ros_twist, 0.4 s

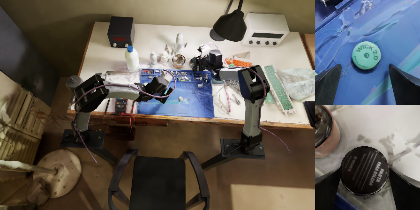R 525 -188 22, 74 51 -45, 56 -83 -1, 77. L 285 22 29, 60 -42 -68, -58 -81 -1, 75. Camera -238 25 984, 42 2 -91, 6 -100 1

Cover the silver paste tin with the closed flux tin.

right_twist: {linear: {x: -0.055, y: 0.065, z: 0.122}, angular: {x: 0.00, y: -0.01, z: 0.00}}
right_gripper: {position: 0.064}
left_twist: {linear: {x: -0.041, y: 0.095, z: 0.150}, angular: {x: 0.00, y: 0.02, z: 0.05}}
left_gripper: {position: 0.075}
